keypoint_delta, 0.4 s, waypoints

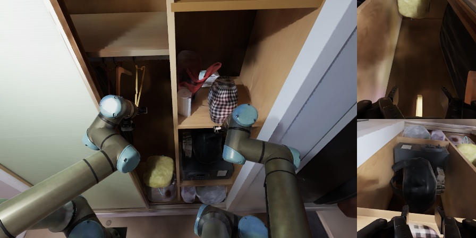R 215 673 554, 1 86 50, -99 6 -9, 43. L -226 597 622, -2 73 68, -100 0 -3, 66. Camera 1962, -2 73 69, 100 2 0

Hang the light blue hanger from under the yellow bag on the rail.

R499613498368493513378425487 L508527426505500501496500501
